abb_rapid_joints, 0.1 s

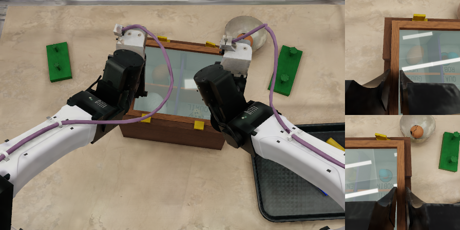R joints 39 93 60 -8 39 28, 386 -121 139, 85 -13 -51, -15 -99 0, 15. L joints -34 98 63 1 -21 -13, 420 89 138, 84 -13 -52, -15 -99 -1, 15. Camera 0 2 855, 40 0 -92, -1 -100 0
T_ROB_R: MoveAbsJ [38.9,92.9,60.1,-7.6,39.2,28.4], vmax, fine, tool0;
T_ROB_R: g_MoveTo 14.8;
T_ROB_L: MoveAbsJ [-34.2,97.6,63.3,0.7,-21.4,-13.2], vmax, fine, tool0;
T_ROB_L: g_MoveTo 14.9;

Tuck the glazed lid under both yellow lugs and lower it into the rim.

T_ROB_R: MoveAbsJ [36.8,96.3,64.4,-12.1,35.6,29.5], vmax, fine, tool0;
T_ROB_R: g_MoveTo 0.0;
T_ROB_L: MoveAbsJ [-32.7,100.9,67.7,-4.6,-19.3,-14.6], vmax, fine, tool0;
T_ROB_L: g_MoveTo 0.0;
